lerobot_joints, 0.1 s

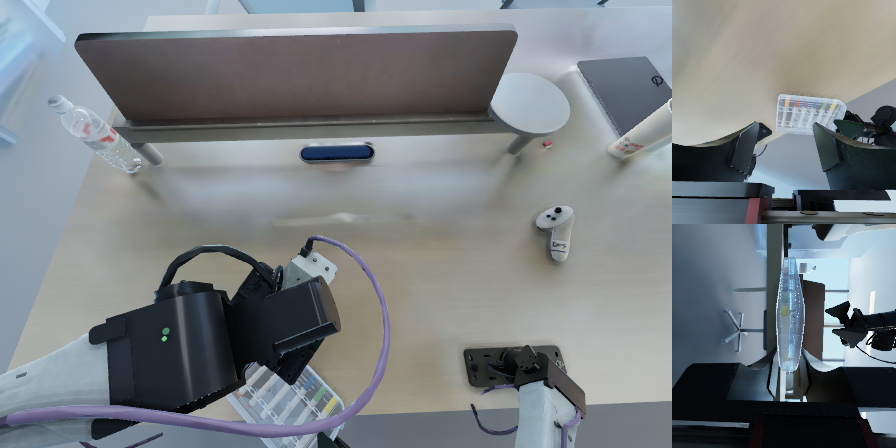R joints 129 147 61 84 84 -89, -103 41 13, 70 71 0, -1 2 100, 30. L joints -72 86 79 -72 -8 -33, 86 104 161, 18 -14 -97, -62 -79 0, 86. Camera 89 11 625, 36 -2 -93, -4 -100 0
{"right_j1.pos": 129.0, "right_j2.pos": 147.4, "right_j3.pos": 61.3, "right_j4.pos": 83.8, "right_j5.pos": 83.7, "right_j6.pos": -88.9, "right_grip.pos": 35, "left_j1.pos": -72.0, "left_j2.pos": 86.2, "left_j3.pos": 79.4, "left_j4.pos": -72.4, "left_j5.pos": -7.6, "left_j6.pos": -33.2, "left_grip.pos": 98}

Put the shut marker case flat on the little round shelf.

{"right_j1.pos": 129.0, "right_j2.pos": 147.8, "right_j3.pos": 62.6, "right_j4.pos": 83.1, "right_j5.pos": 83.2, "right_j6.pos": -89.1, "right_grip.pos": 31, "left_j1.pos": -66.4, "left_j2.pos": 80.1, "left_j3.pos": 76.7, "left_j4.pos": -71.8, "left_j5.pos": -8.3, "left_j6.pos": -27.2, "left_grip.pos": 99}
